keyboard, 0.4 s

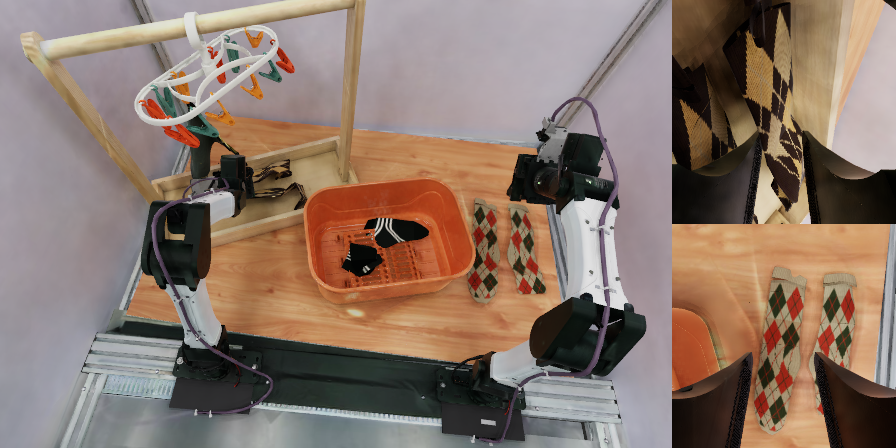R 446 714 491, 6 72 69, 100 0 -8, 50. L -241 893 643, -23 66 71, -8 -74 66, 32. Camera 944, 2 87 49, 100 -2 0

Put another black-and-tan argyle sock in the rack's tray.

L> a1 r1 z2
